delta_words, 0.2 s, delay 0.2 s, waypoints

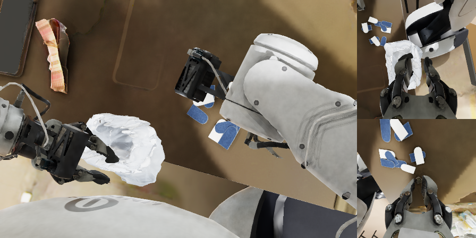R -213 822 142, -27 96 12, 44 1 90, 17. L -461 773 44, 62 72 -30, -40 -4 -92, 25. Camera 849, -40 91 13, 92 40 0

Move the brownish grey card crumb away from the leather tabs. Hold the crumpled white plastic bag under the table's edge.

R right 20 down 16 away 20 tipright 1 close 17 L right 10 down 20 near 90 tipaway 10 ccw 8 tipright 5 close 25
